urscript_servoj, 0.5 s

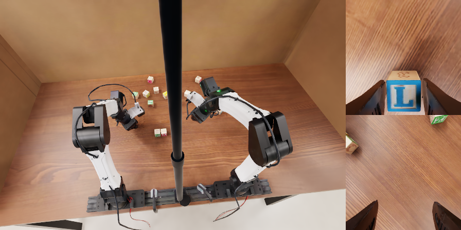R joints 16 89 62 -41 -12 -26, 332 -122 130, 30 30 -90, 69 -72 -1, 60. L joints 0 113 67 -34 16 56, 378 205 22, 18 -29 -94, -85 -53 0, 40. Camera -166 21 901, 55 -3 -83, -10 -100 -3
servoj([0.2720, 1.5601, 1.0901, -0.7119, -0.2044, -0.4558]) # right
rq_move(95) # right
servoj([0.0001, 1.9649, 1.1687, -0.5986, 0.2797, 0.9799]) # left
rq_move(147) # left

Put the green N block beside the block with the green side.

servoj([0.2622, 1.4997, 1.0405, -0.7121, -0.1777, -0.4168]) # right
rq_move(94) # right
servoj([0.0032, 1.9083, 1.2209, -0.6701, 0.2822, 0.9630]) # left
rq_move(93) # left
